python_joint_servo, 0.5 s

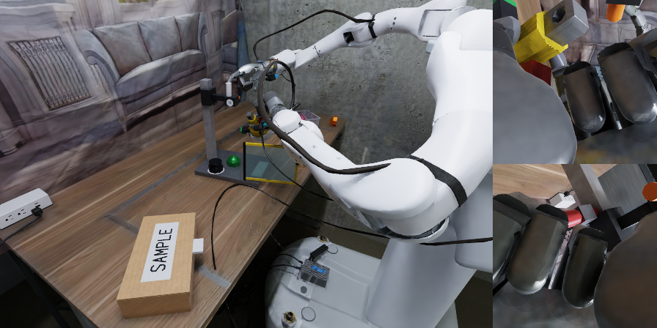R joints 36 -43 -128 -61 56 50 17, 621 -52 282, -28 75 -60, -94 -35 -1, 91, tips -57 -109 234, -57 -221 234, -13 -141 136, 7 -140 130, 21 -146 122. L joints 56 61 28 -130 102 -3 8, 508 64 217, 90 2 -43, 27 -79 55, 28, tips -60 151 219, -60 189 219, -25 149 130, -6 151 126, 10 156 118. Camera 98 807 546, 44 -74 -51, -86 -51 0
right.servo_j([0.621, -0.750, -2.236, -1.060, 0.977, 0.873, 0.301])
right.gripper.move(0.091)
right.move_thumb(-0.057, -0.109, 0.234)
right.move_index(-0.057, -0.221, 0.234)
right.move_middle(-0.013, -0.141, 0.136)
right.move_ring(0.007, -0.140, 0.130)
right.move_little(0.021, -0.146, 0.122)
left.servo_j([0.976, 1.062, 0.488, -2.269, 1.773, -0.045, 0.143])
left.gripper.move(0.028)
left.move_thumb(-0.060, 0.151, 0.219)
left.move_index(-0.060, 0.189, 0.219)
left.move_middle(-0.025, 0.149, 0.130)
left.move_ring(-0.006, 0.151, 0.126)
left.move_little(0.010, 0.156, 0.118)

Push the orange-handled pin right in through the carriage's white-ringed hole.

right.servo_j([0.330, -0.636, -2.005, -0.771, 1.418, 1.009, 0.824])
right.gripper.move(0.094)
right.move_thumb(-0.056, -0.110, 0.234)
left.servo_j([0.694, 1.012, 0.613, -2.232, 1.972, -0.346, 0.015])
left.gripper.move(0.000)
